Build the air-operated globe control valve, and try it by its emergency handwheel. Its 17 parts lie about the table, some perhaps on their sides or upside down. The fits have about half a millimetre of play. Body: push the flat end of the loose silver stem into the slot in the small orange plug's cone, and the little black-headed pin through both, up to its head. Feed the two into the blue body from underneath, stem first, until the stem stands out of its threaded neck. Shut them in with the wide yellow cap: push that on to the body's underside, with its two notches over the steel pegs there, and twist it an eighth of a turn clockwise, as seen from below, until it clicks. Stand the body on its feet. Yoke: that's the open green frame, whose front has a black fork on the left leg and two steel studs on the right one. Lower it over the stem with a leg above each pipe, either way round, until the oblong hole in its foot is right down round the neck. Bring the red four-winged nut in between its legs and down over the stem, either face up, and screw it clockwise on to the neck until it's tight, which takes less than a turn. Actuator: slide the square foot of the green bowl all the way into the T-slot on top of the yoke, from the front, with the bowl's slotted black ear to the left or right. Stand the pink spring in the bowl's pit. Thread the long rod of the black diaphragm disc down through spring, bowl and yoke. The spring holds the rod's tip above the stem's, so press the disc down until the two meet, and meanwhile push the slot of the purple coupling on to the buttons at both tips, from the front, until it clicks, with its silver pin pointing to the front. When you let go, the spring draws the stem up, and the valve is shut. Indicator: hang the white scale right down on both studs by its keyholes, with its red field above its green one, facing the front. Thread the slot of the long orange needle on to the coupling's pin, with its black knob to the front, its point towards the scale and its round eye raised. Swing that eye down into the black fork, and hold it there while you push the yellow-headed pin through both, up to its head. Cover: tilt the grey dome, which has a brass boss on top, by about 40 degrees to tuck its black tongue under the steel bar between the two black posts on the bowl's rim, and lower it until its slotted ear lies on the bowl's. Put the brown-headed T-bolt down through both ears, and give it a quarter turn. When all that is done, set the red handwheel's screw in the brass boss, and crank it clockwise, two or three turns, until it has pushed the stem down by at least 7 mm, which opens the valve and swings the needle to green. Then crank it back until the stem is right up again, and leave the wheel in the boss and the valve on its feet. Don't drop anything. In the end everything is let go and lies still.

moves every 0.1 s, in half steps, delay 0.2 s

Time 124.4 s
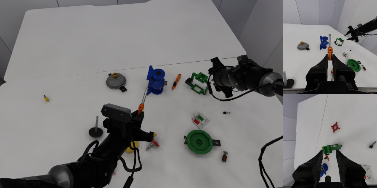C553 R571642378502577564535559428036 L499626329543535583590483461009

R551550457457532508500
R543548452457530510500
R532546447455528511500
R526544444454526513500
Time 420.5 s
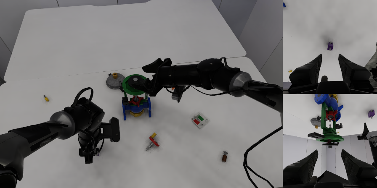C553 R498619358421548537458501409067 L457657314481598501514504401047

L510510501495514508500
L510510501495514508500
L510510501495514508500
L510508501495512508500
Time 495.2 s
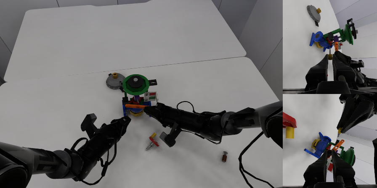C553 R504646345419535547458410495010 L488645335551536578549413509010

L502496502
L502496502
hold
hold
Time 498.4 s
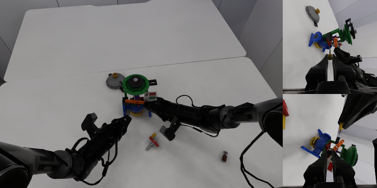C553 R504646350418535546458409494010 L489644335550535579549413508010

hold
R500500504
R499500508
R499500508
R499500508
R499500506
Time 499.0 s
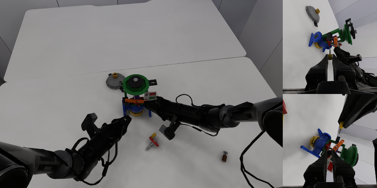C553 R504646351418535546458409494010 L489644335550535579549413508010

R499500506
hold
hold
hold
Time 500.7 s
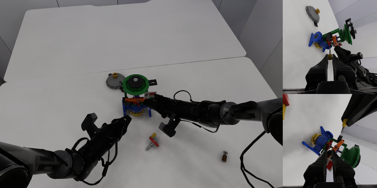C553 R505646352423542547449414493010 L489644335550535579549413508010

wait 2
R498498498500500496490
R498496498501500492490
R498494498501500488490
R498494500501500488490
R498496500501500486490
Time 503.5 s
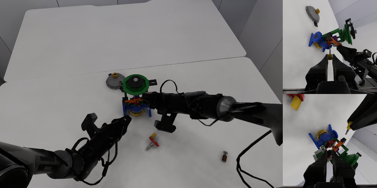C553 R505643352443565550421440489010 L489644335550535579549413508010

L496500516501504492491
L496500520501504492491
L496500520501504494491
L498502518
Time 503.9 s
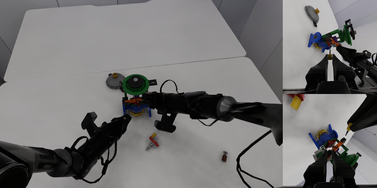C553 R505643352443565550421440488010 L489644336552534578548412507010

L498502518
L498504518
L496506518
L497508512
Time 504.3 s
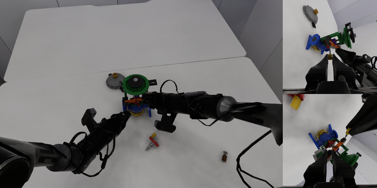C553 R505643352443565550421440488010 L488643339553532578546411506010

L495510506
L496510502
L496510502
L498510500
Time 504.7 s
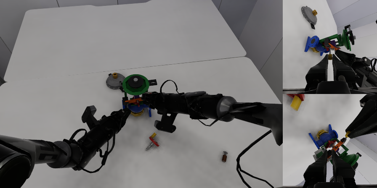C553 R505643352443565550421440488010 L488643341554532578545411505010

L498510500
L498508500
L498506500
hold
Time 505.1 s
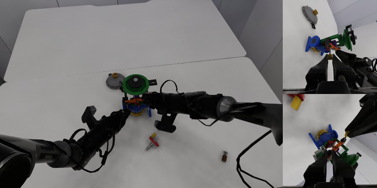C553 R505643352443565550421440488010 L488644341554533578545411506010

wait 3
L502500502
L502500504
L502500504
L500500504
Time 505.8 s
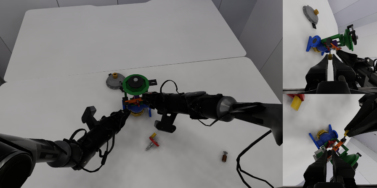C553 R505643352443565550421440488010 L488644341554533578546411506010

L499500506
L497500506
L497500506
L499500506
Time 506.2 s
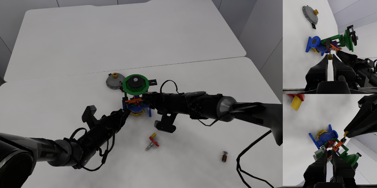C553 R505643352443565550421440489010 L488644342554533578545411506010

hold
hold
hold
hold
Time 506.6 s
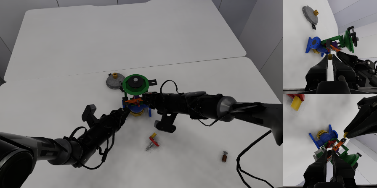C553 R505643352443565550421440489010 L488644343554533578546411506010

L500500502
L500500504
L499500506
L499500506
L499500506
L499500506
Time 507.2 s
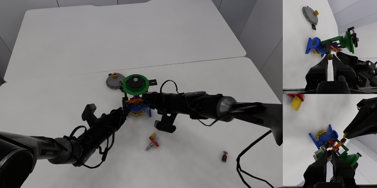C553 R505643352443565550421440489010 L488644344554533578546411506010

L500500504
hold
hold
hold
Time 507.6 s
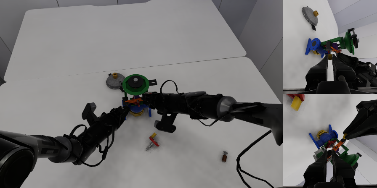C553 R505643352443565550421440489010 L488644345554533578546411506010

L499500506
L497500510
L499500514
L499500514
L499498510
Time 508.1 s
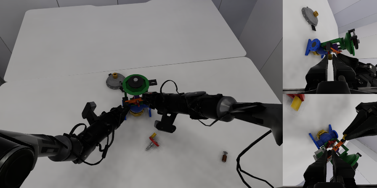C553 R505643352443565550421440489010 L487644346554533578546411506010

L499500508
L499500506
L499498508
L499498506
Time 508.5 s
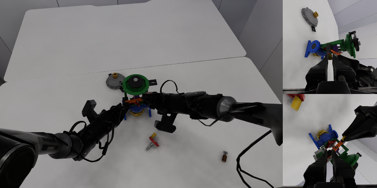C553 R505643352443565550421440489010 L487644347554533578546411506010

L499500506
L499500506
L499500508
L497500508
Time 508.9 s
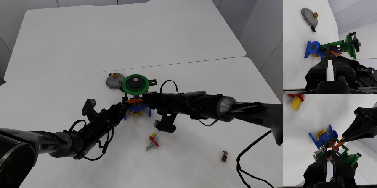C553 R505643352443565550421440489010 L487644348554533578546411506010

L497498506
L497498506
L497500506
L497498506
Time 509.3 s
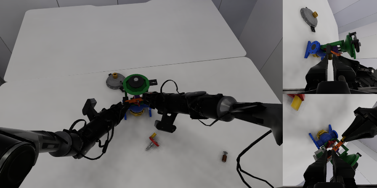C553 R505643352443565551421440489010 L487644348554533577546411506010

L498498504
L498500504
hold
hold
L500500500
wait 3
L500500500500500500517
L500500500500500500517
L500500500500500500512
hold
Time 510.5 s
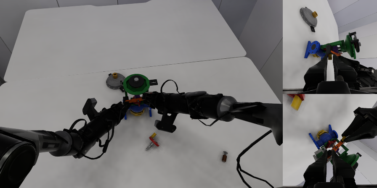C553 R505643352443565551421440489010 L488644349554533577546411506024

L499500486
L500498478
L501498474
L501494474
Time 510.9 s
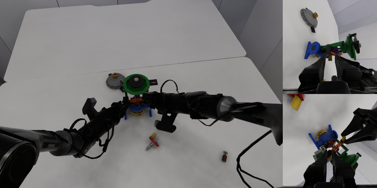C553 R505643352443565551421440489010 L487645349553534578546411507025

L501490474
L505488474
L507490473
L508492479504506500500
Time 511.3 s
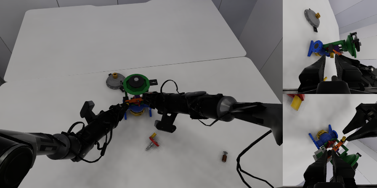C553 R505643352443565551421440489010 L485645346552534578546412508025

L508492483504506500500
L507492487
L507492489
L507492489
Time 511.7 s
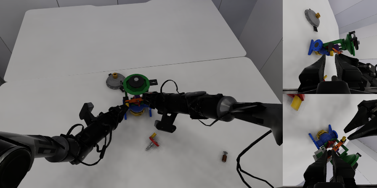C553 R505643352443565551421440489010 L485645345553534578546411508025

L507492489
L507494491
L507498493
L505500494
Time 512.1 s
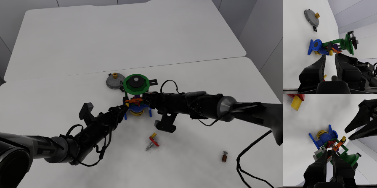C553 R505643352443565551421440489010 L485644344553533578546411507025

L504500496
hold
hold
hold
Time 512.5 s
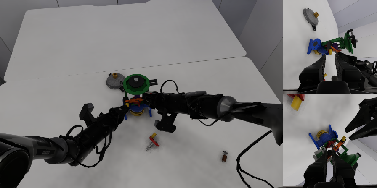C553 R505643352443565551421440489010 L486644344554533577546411506025

hold
R500500500500500500518 L481478490504500500525
R500500500500500500518 L464456480510500503525
R500500500500500500512 L450442475514500503512
R507500507 L457458483512500503500
R509500507 L466452502517500506500
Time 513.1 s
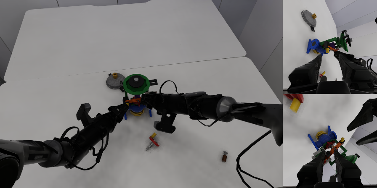C553 R504643351442565550422439488026 L484639341555531578547412502049

R509500507 L470440519525502511500
R505500507 L473438523527500511500
R516492486 L480430536531502511500
R526484464 L485424545535502514500
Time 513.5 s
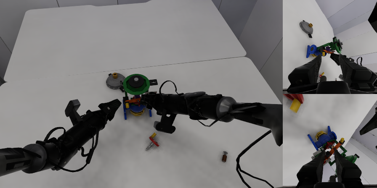C553 R504643351442565549421439488026 L478629341555524580551414490050

R526482461 L487432545531502511500
R517486476 L491430545533502513500
R507494491 L493426548533504513500
L493432544531502513500
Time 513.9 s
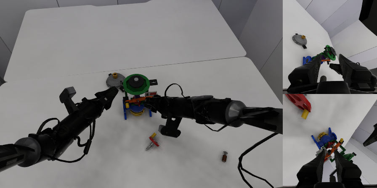C553 R507641347442565550421440488026 L477620346555514582555420477050

L493430544531502513500
L493428546533502515500
L492438541529502513500
L492438539529502515500
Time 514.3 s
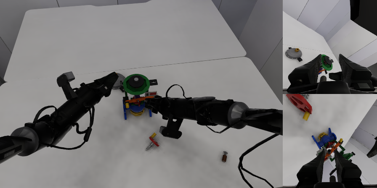C553 R508640346443565550421440488026 L477608353557504582560430461050

L494434542530500517500
L494444538527500515500
L492442537526500517500
L492438539528500517500
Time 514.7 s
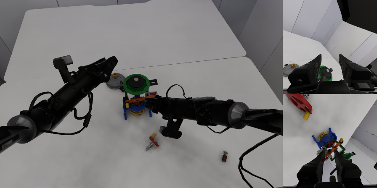C553 R508640346443565550421440489026 L477596358559494580565444448050

L491448533525498515500
L491444533526498517500
L490436535530498519500
L491448529525498515500
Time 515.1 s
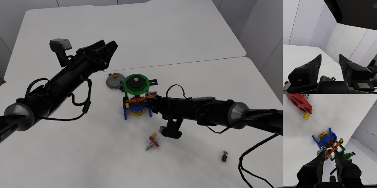C553 R508640346443565550421440489026 L477585363562485577568461438050

L489444527526496517500
L489438529530496519500
L489452525523496514500
L489450527526496517500
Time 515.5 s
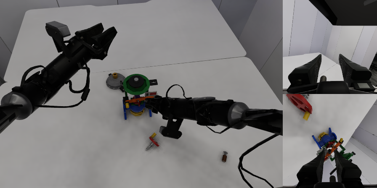C553 R508640346443565550421440489026 L478576367564479574571478433050

L489442529530494521500
L487432531536492526500
L485430531537492526500
L482440534535490528500
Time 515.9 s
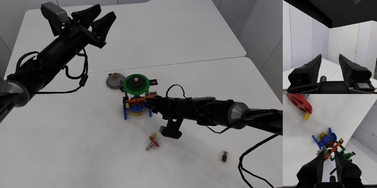C553 R508640346443565550421440489026 L478565370566473570572498431050

L480450536535490528500
L479464544533488530500
L477476550533488532500
L476512560521490528500
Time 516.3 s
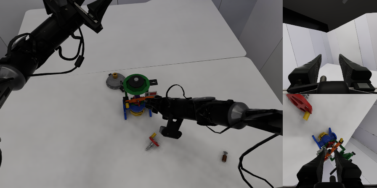C553 R508640346443565550421440489026 L477554374569469565572526436050

L475544568511492525500
L477556564504494521500
L480566558495496514500
L480572552489498509500
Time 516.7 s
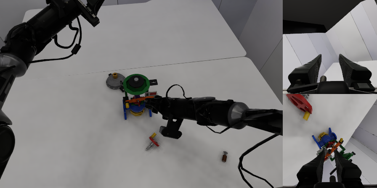C553 R508640346443565550421440489026 L475555382572472563568547443050

L483576548485498505500
L482556538488498503500
L482558534486498501500
L483564532484498498500
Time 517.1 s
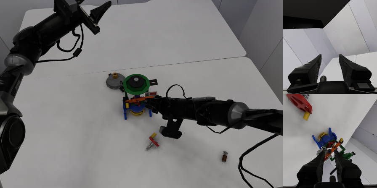C553 R508640346443565550421440489026 L474568389574480564564550441050

L484576537480500498500
L485560531482498496500
L483564528482498496500
L483568528480498498500
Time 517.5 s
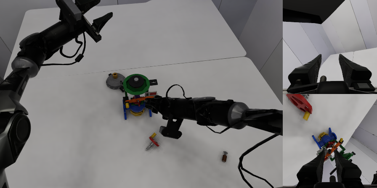C553 R508640346443565550421440489026 L473580394575488565562545436050

L481580530478500498500
L483564526482498496500
L484564522480498496500
L484568520480498496500
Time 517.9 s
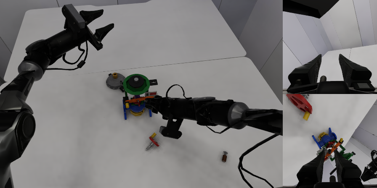C553 R508640346443565550421440489026 L473591396576494565561541432050

L484582522476500496500
L482564518480498496500
L482566516480498496500
L484570514478498496500
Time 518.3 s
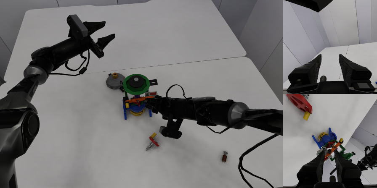C553 R508640346443565550421440489026 L472602398577500564560534428050

L484584514476498496500
L485568512480498496500
L483568510478498496500
L483572508476498496500
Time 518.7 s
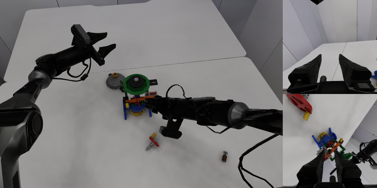C553 R508640346443565550421440489026 L472616399577507563560525424050

L483584508474498495500
L485566508480496496500
L485566507480496496500
L483570504479496494500
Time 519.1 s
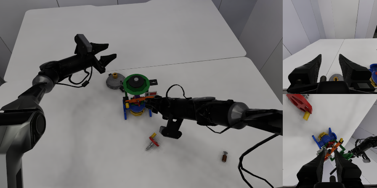C553 R508640346443565550421440489026 L471628399578514561559516421050

L484582502476496496500
L484570502478496496500
L484562500480496496500
L484552500482496496500
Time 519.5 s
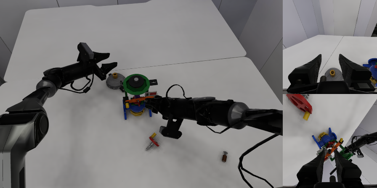C553 R508640346443565550421440489026 L471639398579519559558508419050

L484548500484496496500
L486544501486496497500
L486538501488496495500
L486532501488496495500
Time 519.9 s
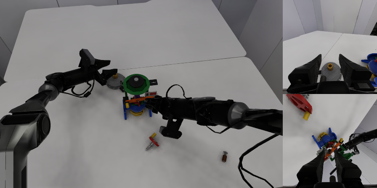C553 R508640346443565550421440489026 L471645397579523557558503419050

L486528501488496495500
L486526503490496497500
L486526503490496497500
L488526503490496497500
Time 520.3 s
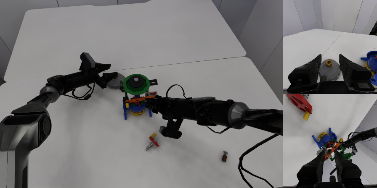C553 R508640346443565550421440489026 L471649397579524556558500418050

L487518505492496497500
L487510507494496497500
L487504507496494496500
L485502508496494496500
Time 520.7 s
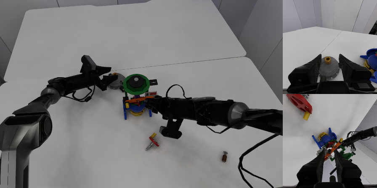C553 R508640346443565550421440489026 L471653396579526555557497418050

L485502508498494496500
L487500509498494496500
L489500507
L491500505
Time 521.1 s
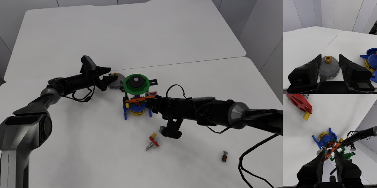C553 R508640346443565550421440489026 L470653396579526555558497418050

L496500504
hold
hold
hold
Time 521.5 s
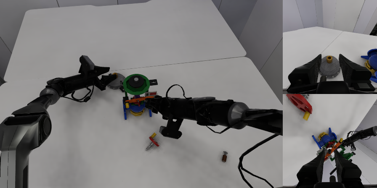C553 R508640346443565550421440489026 L469653396579525556559496419050

L506512505498500502486
L509518509498500502486
L513522511500500502493
L513520509
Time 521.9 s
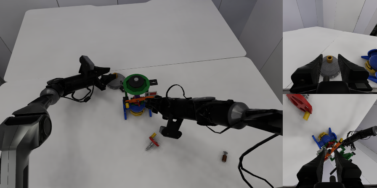C553 R508640346443565550421440489026 L469654397578525557560494420037

L515516508
L519512506
L519512506
L517512506
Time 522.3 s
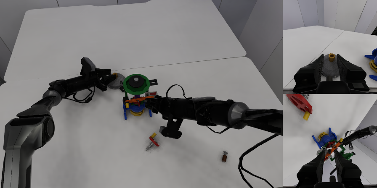C553 R508640346443565550421440489026 L470658399578525557560495420037

L514508503
L512502501
L510500501
L510498501
